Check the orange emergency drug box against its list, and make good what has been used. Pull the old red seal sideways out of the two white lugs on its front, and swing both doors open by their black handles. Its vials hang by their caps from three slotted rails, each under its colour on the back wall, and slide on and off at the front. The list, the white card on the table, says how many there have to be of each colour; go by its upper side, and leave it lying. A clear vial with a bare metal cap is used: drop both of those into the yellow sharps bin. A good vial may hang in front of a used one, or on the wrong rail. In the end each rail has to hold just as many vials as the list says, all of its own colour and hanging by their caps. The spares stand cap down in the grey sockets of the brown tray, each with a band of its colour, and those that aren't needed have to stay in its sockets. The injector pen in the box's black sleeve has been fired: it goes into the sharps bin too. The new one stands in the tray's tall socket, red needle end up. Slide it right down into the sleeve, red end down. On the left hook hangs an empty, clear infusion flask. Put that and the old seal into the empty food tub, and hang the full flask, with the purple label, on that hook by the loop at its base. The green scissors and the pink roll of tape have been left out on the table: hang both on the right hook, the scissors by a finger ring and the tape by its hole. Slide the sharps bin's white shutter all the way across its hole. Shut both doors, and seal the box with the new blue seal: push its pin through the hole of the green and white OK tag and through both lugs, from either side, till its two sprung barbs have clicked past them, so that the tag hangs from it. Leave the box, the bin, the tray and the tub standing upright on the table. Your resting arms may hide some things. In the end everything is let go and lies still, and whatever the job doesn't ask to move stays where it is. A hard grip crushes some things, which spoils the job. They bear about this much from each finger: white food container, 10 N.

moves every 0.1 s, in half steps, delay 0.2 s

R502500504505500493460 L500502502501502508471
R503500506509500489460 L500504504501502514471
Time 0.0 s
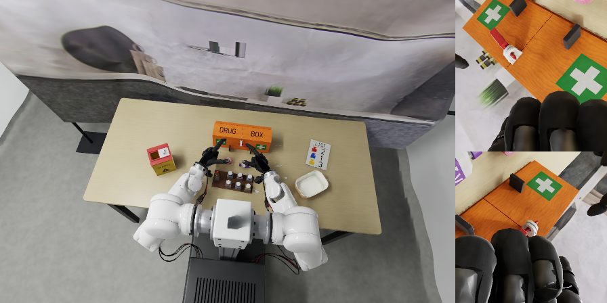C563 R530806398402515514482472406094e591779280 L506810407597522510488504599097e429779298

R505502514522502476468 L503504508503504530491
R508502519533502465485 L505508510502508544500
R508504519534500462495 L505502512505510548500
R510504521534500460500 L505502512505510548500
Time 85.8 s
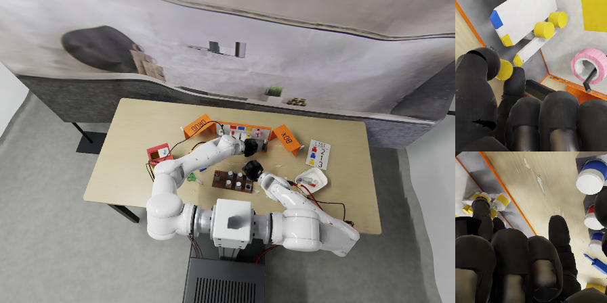C563 R538819384496600508542509410032e618762293 L536824426485589542597505524013e445759356

R502552504
R504552502
R502538498
R502522500
R500514498
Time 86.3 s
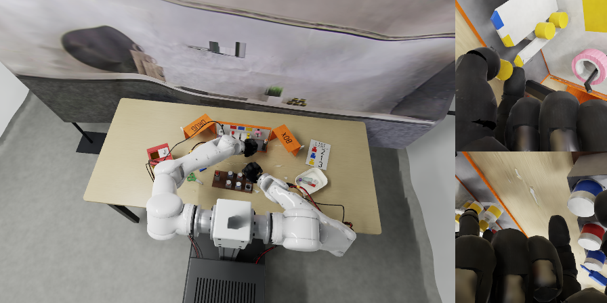C563 R539827385496600508543509410032e616764293 L536824426485589542597505524013e445759356

R500508498500502500466
R500504498500500502466
R502502498500500500484
R502502498500500500484
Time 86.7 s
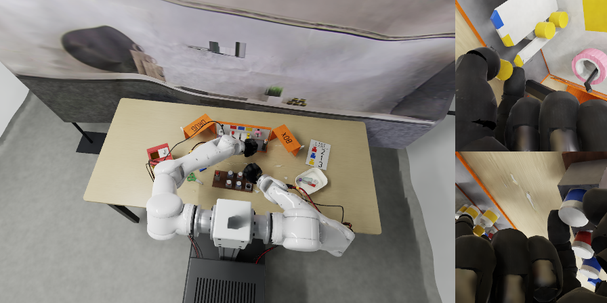C563 R538829385496600509542509410020e615765294 L536824426485589542597505524013e445759356

R502502498500500500484
hold
hold
hold
hold
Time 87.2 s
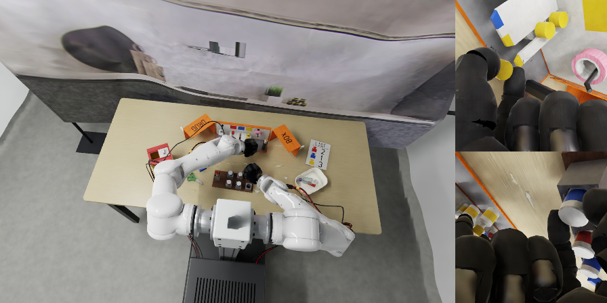C563 R539829384496600509542510410020e615765293 L536824426485589542597505524013e445759356

L502498504
L505498510
L505498512
L501500514
L501500514
L499500512
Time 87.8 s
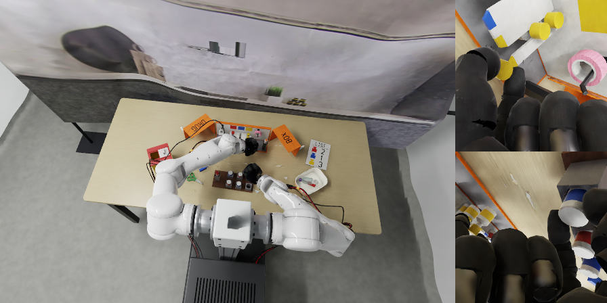C563 R539829384496600509542510410020e615765293 L537824427485589542597505524013e446758357

L501500512
L501500514
L501498514
L501500514
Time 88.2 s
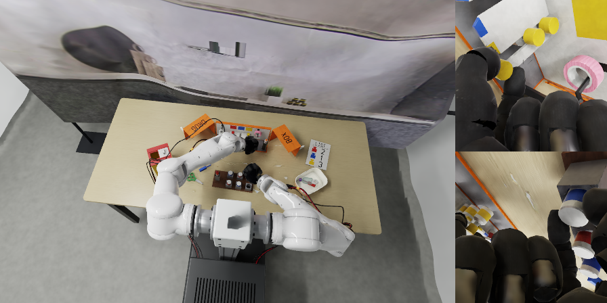C563 R539829384496600509542510410020e615765293 L537824430485589542597505524013e448757358

L501502514
L501502512
L499500512
L501500514
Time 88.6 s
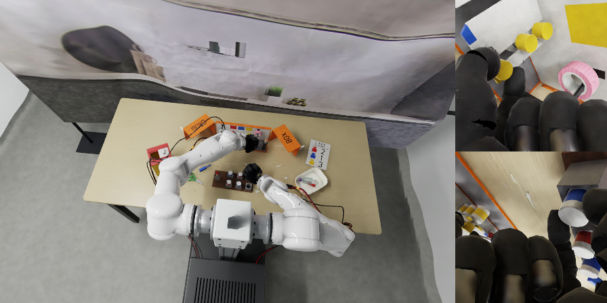C563 R539829384496600509542510410020e615765293 L538824432485589542597505524013e450756359

L501500514
L501500508
hold
hold
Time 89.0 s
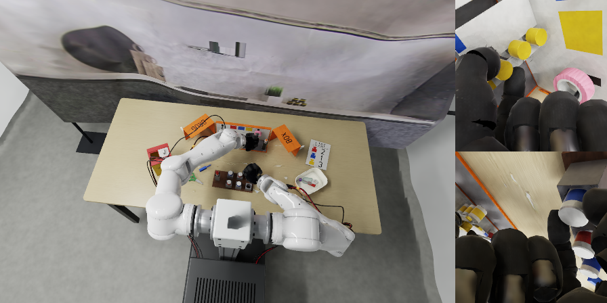C563 R539829384496600509542510410020e615765293 L538824435485589542597505524013e452755359

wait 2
L500502500
L500502500500500500514
L500500498500500500513
L500500498500500500509
hold
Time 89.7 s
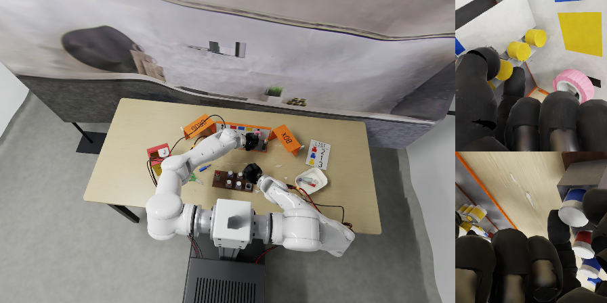C563 R539829384496600509542510410020e615765293 L538824435485589542597505524015e452755360

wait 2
L498488496
L499474492
L507458471502496498510
L515448452504492498510
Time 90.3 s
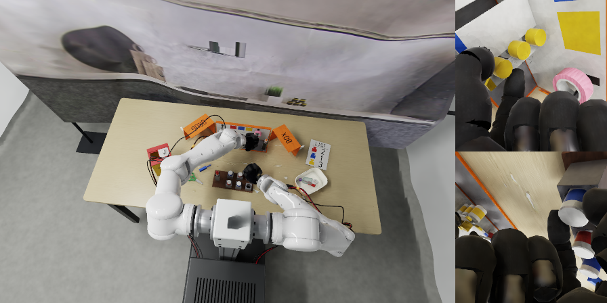C563 R539829384496600509542510410020e615765293 L537823434485589542597505524019e451756359

L557442464507480491505
L589436489511468485500
L615454507512472483500
L619478520513476487500
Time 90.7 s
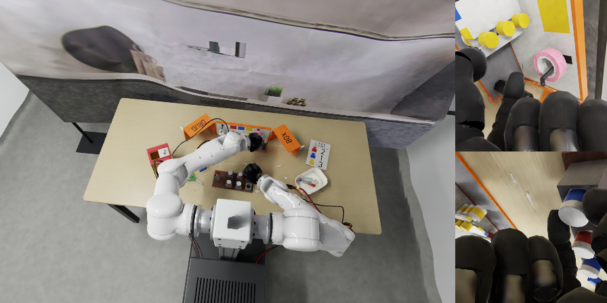C563 R539829384496600509542510410020e615765293 L543813430481587545593502537028e451759357

L580504520512484497500
L551514511510494503500
L519514506506498503500
L506504501
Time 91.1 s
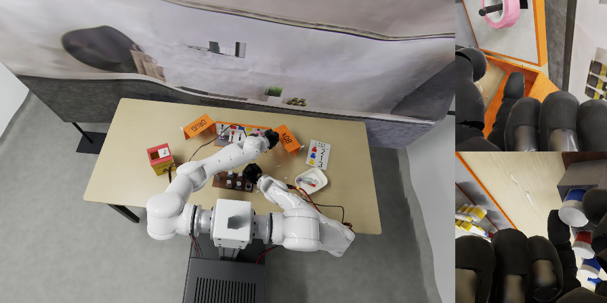C563 R539829384496600509542510410020e615765293 L562809433480584550587491549028e469759355

hold
hold
L500524502
L498550502
L496552496
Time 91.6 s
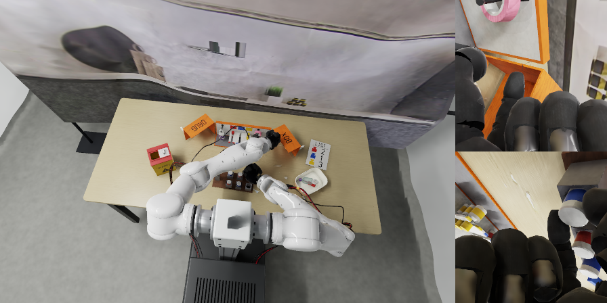C563 R539829384496600509542510410020e615765293 L564811434479583552586491550028e473759354

L498540496
L502522498
L502514498
L502506498498500500471
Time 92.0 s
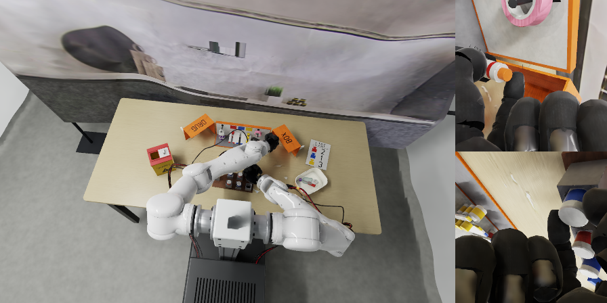C563 R539829384496600509542510410020e615765293 L563819434479583552586491550028e475759353

L502504498498500500471
L502502498500500500493
L502500498500500500493
L502500498500500500493
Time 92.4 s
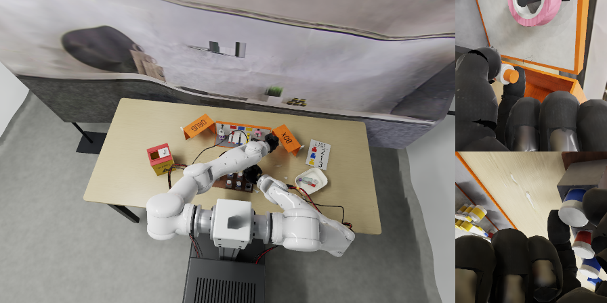C563 R539829384496600509542510410020e615765293 L563820434479583551586491550012e476759353

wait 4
L502494500
L502486502
L502466504
L502446502
L504436504
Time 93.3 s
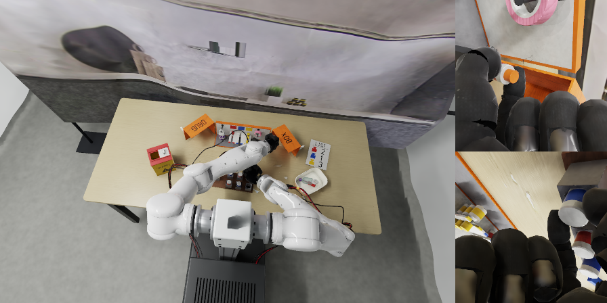C563 R539829384496600509542510410020e615765293 L563819434478583551586492550012e475759353

L504436504
L502438504
L500438504
L496440504
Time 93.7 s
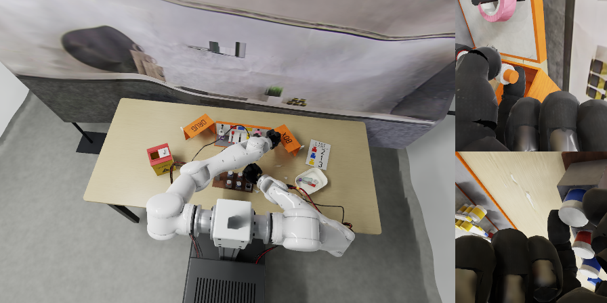C563 R539829384496600509542510410020e615765293 L564808433478583551586492550012e472758355

L494444503
L454454486500492496493
L417460470500486496493
L398472460500484496493
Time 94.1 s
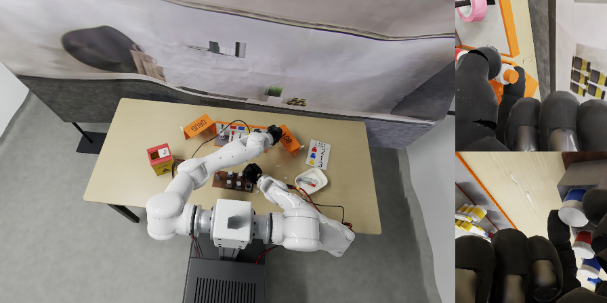C563 R539829384496600509542510410020e615765293 L562797433478583551586491551012e468758356

L399474456499484494493
L396476460500482496493
L394476464502480496493
L392478468502478496493
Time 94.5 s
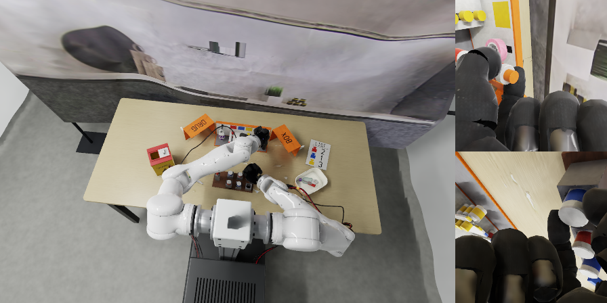C563 R539829384496600509542510410020e615765293 L542791425474584548579490561011e452764351

L391480471500476496493
L391478477502476496493
L391478479502474496493
L388480481502472496493
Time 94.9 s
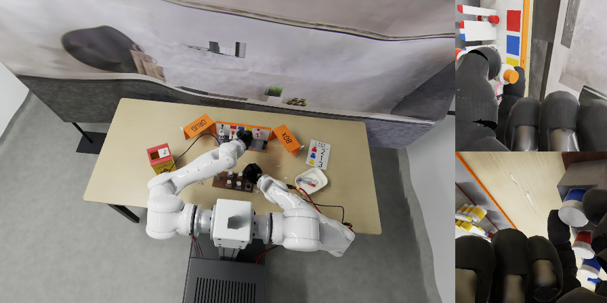C563 R539829384496600509542510410020e615765293 L520787419468584544568488573011e437768343

L388478481502472496493
L386480483502472498493
L388480485504472498493
L386480485504470498493
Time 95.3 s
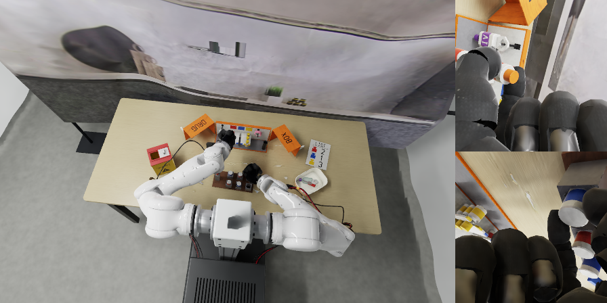C563 R539829384496600509542510410020e615765293 L497782415462585538552486584011e424768335

L386482485502470498493
L386482485502470498493
L386482487502470498493
L384484485502468500493
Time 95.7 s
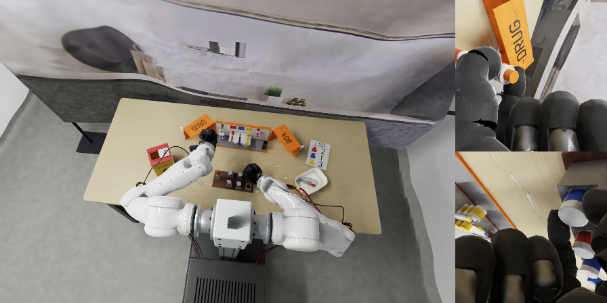C563 R539829384496600509542510410020e615765293 L475779411456585530533483593011e413765327

L384486485500468500493
L386490485498468500493
L382490488500466502493
L384498485498466502493
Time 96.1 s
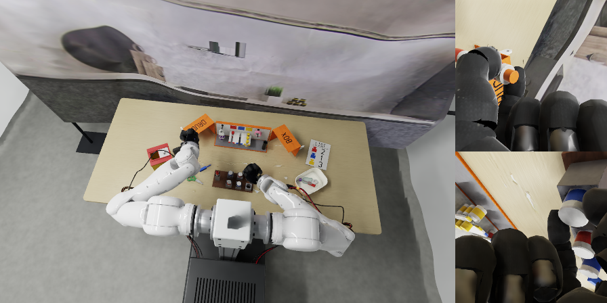C563 R539829384496600509542510410020e615765293 L452777408452585520511484598011e404759319

L384504483494466505493
L384514483490464505493
L384520483488462505493
L414516488492472505493
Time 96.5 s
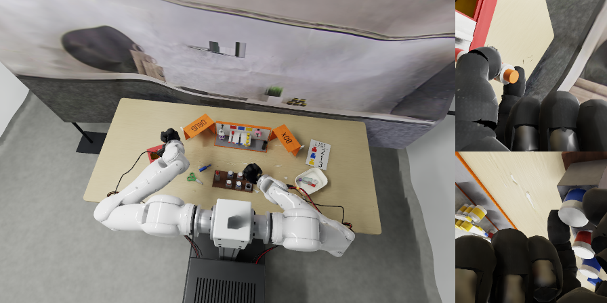C563 R539829384496600509542510410020e615765293 L429777405447585505487487598011e397752313

L445508495496482504493
L476504498498492502493
L490500501
L496496500
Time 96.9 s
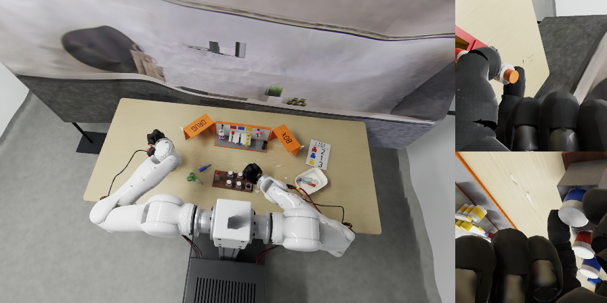C563 R539829384496600509542510410020e615765293 L414780403445583491471491595011e395750311

L496496502
hold
hold
hold
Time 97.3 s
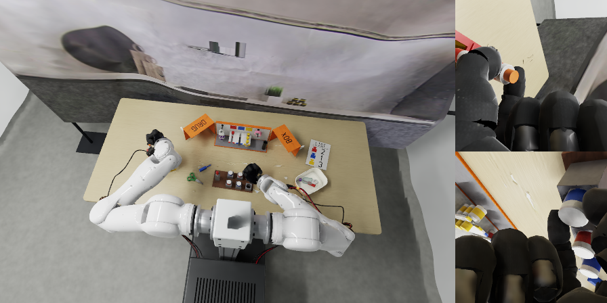C563 R539829384496600509542510410020e615765293 L414780403445583491470491595011e395750311

hold
L500518504
L503538508
L504552502
L502552500
L502552496
L502552496
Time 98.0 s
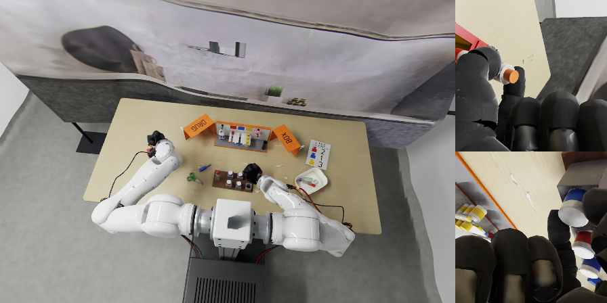C563 R539829384496600509542510410020e615765293 L414786404445583492470490595011e396752310

L502534496498500500523
L502514496498500500523
L502504498498500500513
L502504498
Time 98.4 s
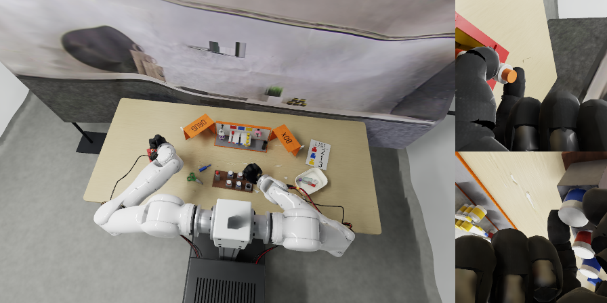C563 R539829384496600509542510410020e615765293 L413794404445583491470491595020e398754309

hold
hold
hold
L506480501
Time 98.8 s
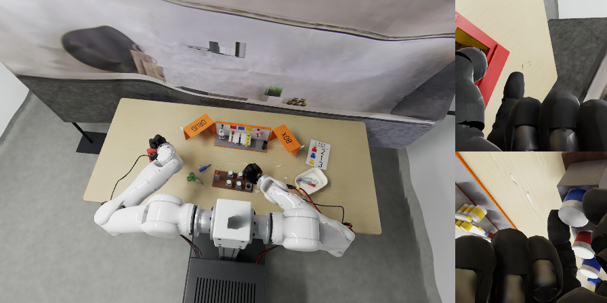C563 R539829384496600509542510410020e615765293 L414794404445583491470491595028e398754310

L511458505
L538470520502498496480
L561498530501496492480
L576522533499496490495
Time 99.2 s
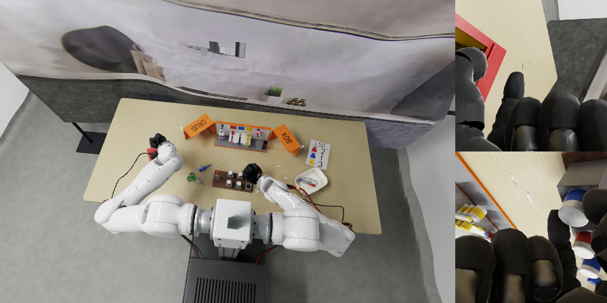C563 R539829384496600509542510410020e615765293 L415790404445583489469492595023e399755312

L574528533499496492500
L555522525499496494500
L534514515e540528514
L513504509e522518502
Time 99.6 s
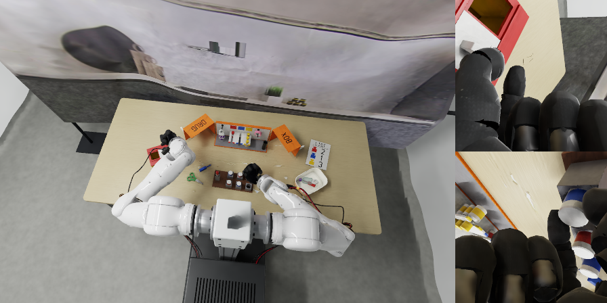C563 R539829384496600509542510410020e615765293 L428794410450586487466495594008e409764320

L506502501
hold
hold
L498526500502500500491
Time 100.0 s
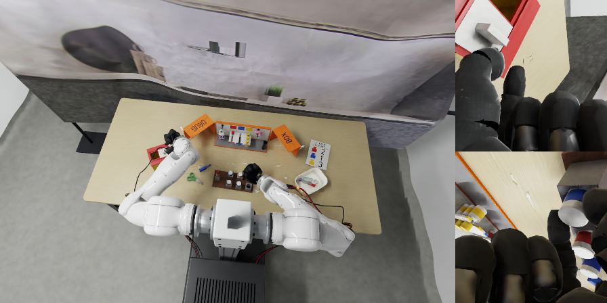C563 R539829384496600509542510410020e615765293 L432795411451586486465495594008e413767322

L496554498502500500491
L479548486
L464524479
L452504483
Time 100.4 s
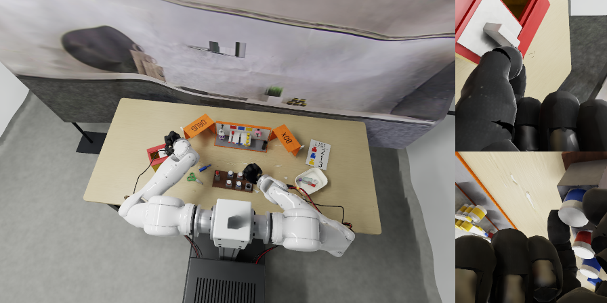C563 R539829384496600509542510410020e615765293 L431801411451586487465494594000e413768319

L452502481e476488464
L456502482e481490466
L462502484
L471502487
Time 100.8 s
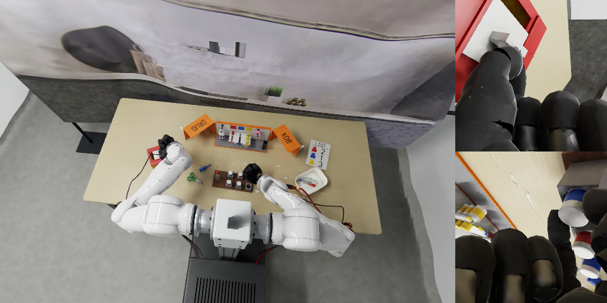C563 R539829384496600509542510410019e615765293 L422802408451586487465494594000e408765313

L475502488
L485502491
L491504495
L500504496
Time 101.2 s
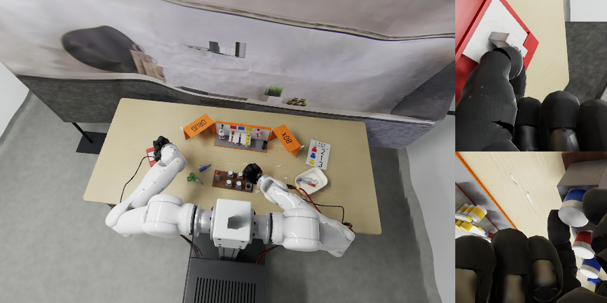C563 R539829384496600509542510410019e615765293 L417802406451586488466494594000e405763310

L500504496
L500504496
L500504496
L500504498
L498504498
L506502499
L512500503
L518474502
L522450502498502498500
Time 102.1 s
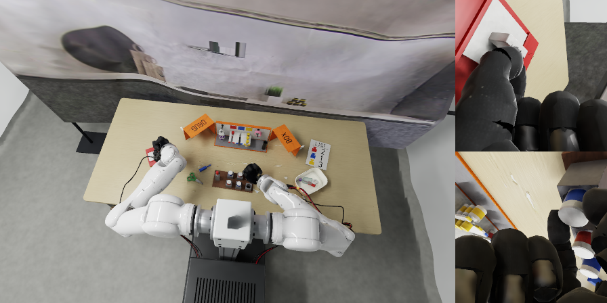C563 R539829384496600509542510410019e615765293 L417802406451586487465494594000e405762309

L544448482498520484540
L554458456497532472540
L555480442495536470540
L553496445495536470530
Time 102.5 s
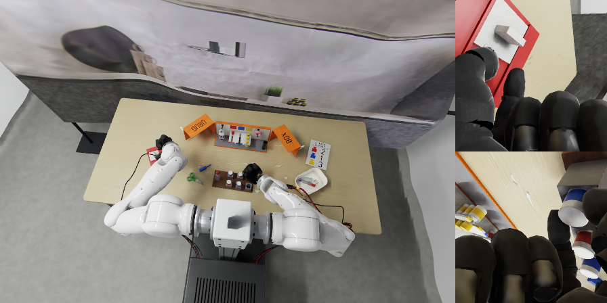C563 R539829384496600509542510410019e615765293 L425796402458590488473500596025e403760308

L553522450495536468517
L552538457495534468505
L550558461493532469500
L551568467493532467500
